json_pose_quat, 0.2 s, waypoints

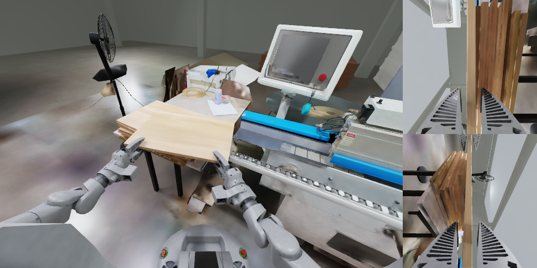R 306 -44 146, 93 38 0, 0 1 100, 44. L 404 312 147, 93 -37 0, 0 1 -100, 44. Base. Camera -225 26 665, 81 -1 -59, 0 -100 1
{"right": {"position": [0.306, -0.044, 0.146], "rotation": [0.396, 0.392, 0.590, 0.584], "gripper": 0.044}, "left": {"position": [0.404, 0.312, 0.147], "rotation": [0.401, -0.395, 0.587, -0.582], "gripper": 0.044}, "base": [0.000, 0.000, 0.000]}

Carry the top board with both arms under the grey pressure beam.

{"right": {"position": [0.310, -0.044, 0.146], "rotation": [0.396, 0.392, 0.589, 0.586], "gripper": 0.046}, "left": {"position": [0.407, 0.311, 0.146], "rotation": [0.401, -0.395, 0.586, -0.583], "gripper": 0.045}}
